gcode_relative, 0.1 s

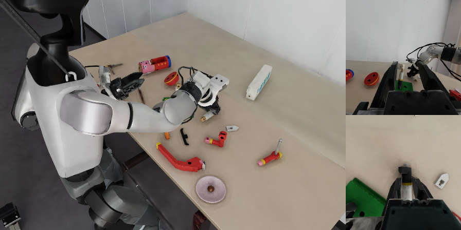R 419 -74 20, 49 6 -87, 16 -99 2, 21. L 226 76 146, 86 -29 41, -38 -91 14, 42. Camera -66 -547 624, 40 61 -69, 83 -56 0

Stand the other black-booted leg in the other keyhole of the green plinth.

T1 G91 G1 X0.6 Y-0.8 Z5.1 A0.7 B-0.6 C0.2 S8.4
T2 G91 G1 X5.7 Y-1.5 Z2.8 A-0.1 B0.1 C-0.3 S41.3
